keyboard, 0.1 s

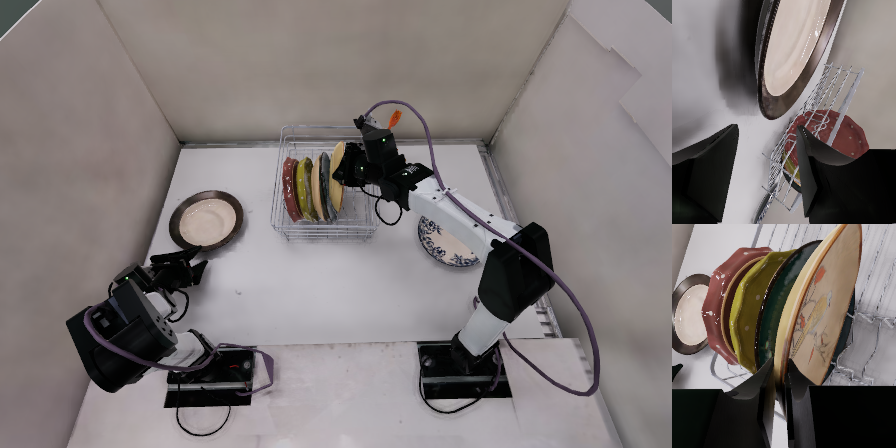R 8 619 525, -54 49 68, 83 44 35, 8. L -383 796 375, 3 49 87, -8 -87 49, 47. Camera 852, 0 86 52, 100 0 0

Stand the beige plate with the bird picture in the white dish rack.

R> x8
